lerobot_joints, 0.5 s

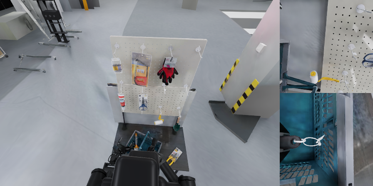R joints -8 -13 37 -90 -74 26 -74, 413 -96 59, 40 -18 -90, -40 -92 0, 22. L joints 17 8 -6 -91 13 -18 -23, 450 145 202, 89 -45 3, -45 -89 12, 107. Camera -113 -1 1406, 70 4 -71, 6 -100 0
{"right_j1.pos": -8.0, "right_j2.pos": -13.1, "right_j3.pos": 37.0, "right_j4.pos": -90.2, "right_j5.pos": -73.8, "right_j6.pos": 26.2, "right_j7.pos": -74.0, "right_grip.pos": 20, "left_j1.pos": 17.4, "left_j2.pos": 7.6, "left_j3.pos": -5.7, "left_j4.pos": -91.3, "left_j5.pos": 12.7, "left_j6.pos": -17.5, "left_j7.pos": -22.9, "left_grip.pos": 100}

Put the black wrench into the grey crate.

{"right_j1.pos": -9.9, "right_j2.pos": -14.3, "right_j3.pos": 39.4, "right_j4.pos": -88.5, "right_j5.pos": -76.8, "right_j6.pos": 24.1, "right_j7.pos": -74.1, "right_grip.pos": 35, "left_j1.pos": 17.4, "left_j2.pos": 7.6, "left_j3.pos": -5.7, "left_j4.pos": -91.3, "left_j5.pos": 12.7, "left_j6.pos": -17.5, "left_j7.pos": -22.9, "left_grip.pos": 100}
